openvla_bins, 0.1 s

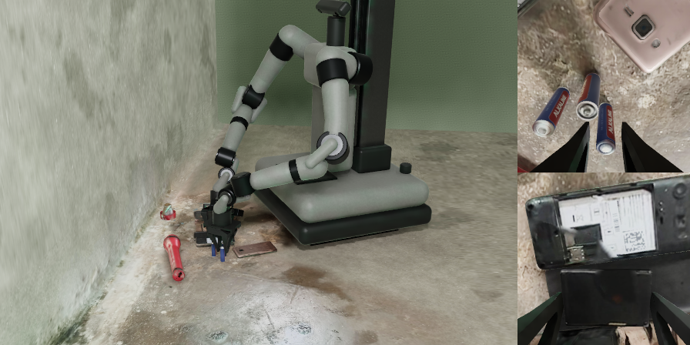R -139 197 1975, 0 100 0, -100 0 0, 70. L -113 239 1791, 0 94 35, 90 15 -40, 26. Camera 882, 0 -94 -34

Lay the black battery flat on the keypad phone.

128 128 128 129 128 128 165 128 124 126 128 128 128 76
